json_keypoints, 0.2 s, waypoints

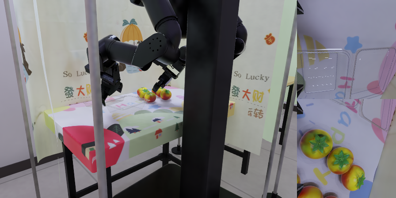R 260 -115 75, 55 19 -81, 34 -94 1, 107. L 215 249 98, 39 -33 -86, 12 -91 40, 107. Camera -656 837 404, 69 -67 -28, -69 -72 0
{"right": {"points": [193.5, -137.8, 171.9, 238.0, -54.8, 74.0, 281.8, -174.4, 75.4]}, "left": {"points": [168.3, 288.4, 201.2, 223.2, 191.2, 123.7, 207.4, 306.7, 72.4]}}

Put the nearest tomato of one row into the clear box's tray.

{"right": {"points": [187.0, -130.1, 170.8, 231.0, -46.4, 73.3, 274.8, -166.0, 73.5]}, "left": {"points": [168.3, 288.6, 201.0, 223.1, 191.3, 123.7, 207.4, 306.8, 72.2]}}
